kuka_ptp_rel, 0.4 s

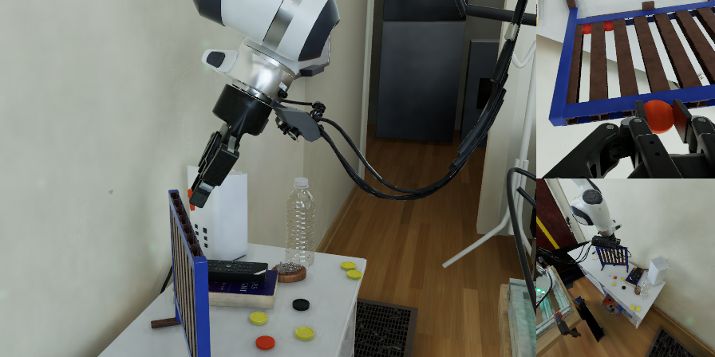R joints -21 6 4 -141 60 152 -100, 512 -109 270, 38 32 -87, -52 85 8, 30. Camera 164 537 524, 33 -89 -30, -94 -35 0

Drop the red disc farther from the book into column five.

PTP_REL {A1 -0.56, A2 1.01, A3 0.57, A4 0.32, A5 7.66, A6 -0.06, A7 -11.79}
GRIP(0.2)
